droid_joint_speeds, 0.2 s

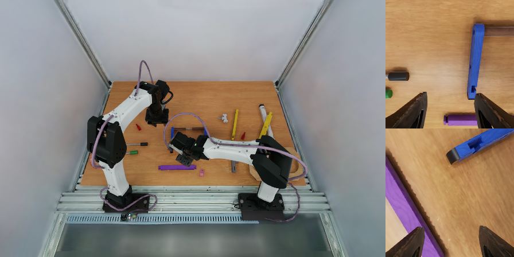R joints 63 103 68 -32 5 -2, 203 48 69, 25 29 -92, 88 -46 9, 50. L joints -22 111 97 -75 0 -23, 341 164 136, 1 -1 -100, 0 -100 1, 46. Camera -107 4 858, 51 0 -86, 0 -100 0

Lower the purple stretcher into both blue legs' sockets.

[0.06, 0.18, 0.28, -0.23, -0.16, -0.32, 0.45, 0.00, -0.01, -0.02, 0.01, 0.00, 0.00, 0.50]
